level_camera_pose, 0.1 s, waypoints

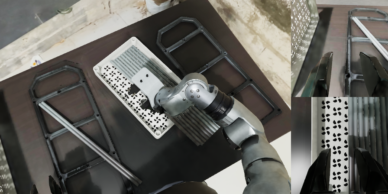R 8 647 233, -34 87 36, 73 0 69, 29. L -243 611 3, -45 39 80, 87 0 49, 36. Camera 729, 0 94 34, 100 0 0
R502662308466587536573500569029 L439653251455539580587500549036

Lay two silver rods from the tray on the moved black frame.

R504662310466587536573500568030
